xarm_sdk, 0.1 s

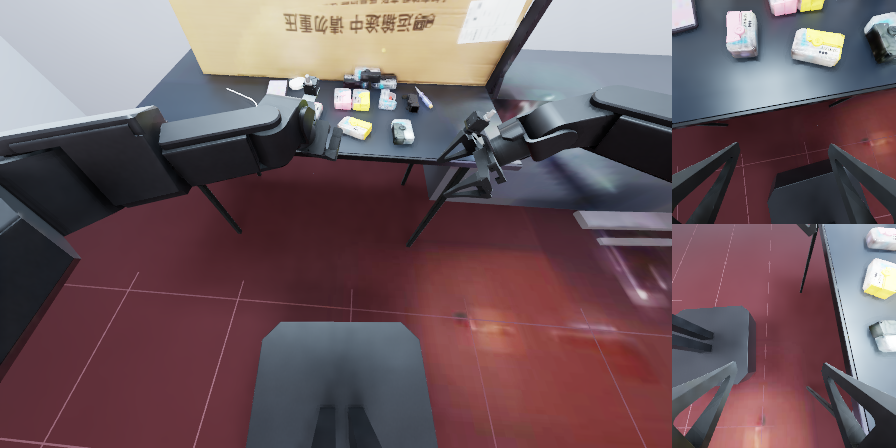R 543 -220 77, 6 67 -74, 99 -10 -1, 99. L 634 77 77, 56 -16 -81, -27 -96 0, 99. Base. Camera 218 26 426, 50 -1 -87, 0 -100 1
right.set_servo_cartesian([543.4, -219.7, 76.9, -179.3, -42.5, 83.8])
right.set_gripper_position(843)
left.set_servo_cartesian([633.5, 76.8, 77.3, 179.7, -35.6, -15.7])
left.set_gripper_position(844)
base.move(0.0, 0.0, 0.0)

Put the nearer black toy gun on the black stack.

right.set_servo_cartesian([543.4, -219.5, 77.0, -179.3, -42.6, 83.8])
base.move(9.8, -0.8, 0.2)
